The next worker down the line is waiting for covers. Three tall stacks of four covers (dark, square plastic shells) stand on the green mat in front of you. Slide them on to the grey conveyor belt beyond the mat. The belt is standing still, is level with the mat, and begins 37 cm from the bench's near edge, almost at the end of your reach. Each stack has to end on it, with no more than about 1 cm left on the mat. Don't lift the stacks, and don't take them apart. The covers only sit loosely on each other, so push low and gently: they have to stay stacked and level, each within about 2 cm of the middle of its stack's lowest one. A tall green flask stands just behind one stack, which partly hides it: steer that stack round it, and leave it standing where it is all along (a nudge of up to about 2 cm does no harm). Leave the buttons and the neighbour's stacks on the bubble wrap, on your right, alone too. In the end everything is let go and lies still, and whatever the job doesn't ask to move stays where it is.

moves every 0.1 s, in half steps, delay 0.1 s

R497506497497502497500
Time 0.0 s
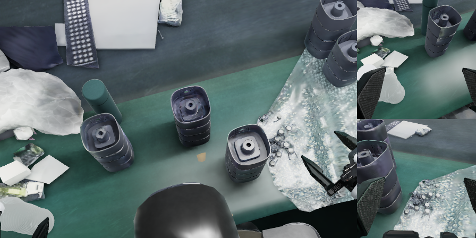C568 R552685311444528578582507556083e557687239 L420665275508557582599503488082e427661211

R493510492491502494500
R483524484481506484485
R479536477472508477485
R468550470465510472477
R463558465461514473484
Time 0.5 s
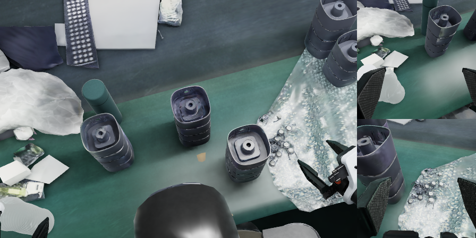C568 R549690308450542576585506553065e557684235 L420665275508557582599503488082e427661211

R468550470470512479489
R474538478479510485495e528432455
R471528483486504489500e543408456
R461520489491500494500
R457520490495502497500
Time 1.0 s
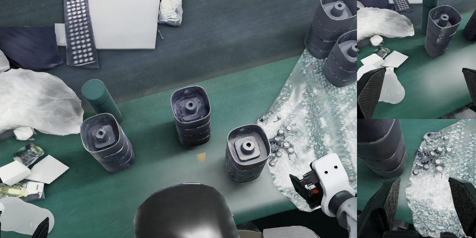C568 R546701302466565568590502544050e561672228 L420665275508557582599503488082e427661211

R457524489493504496500
R454530488494508499500
R449534491496512501500
R445540488498514502500
R443546487500514502500
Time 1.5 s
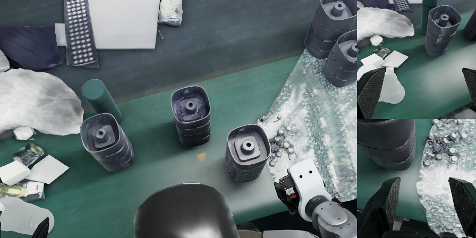C568 R538709299473572564592499540050e570656232 L420665275508557582599503488082e427661211

R441550489505514503500
R441556489508514502500
R451558489506512499500
R455554492508508500500
R467538493508504500500
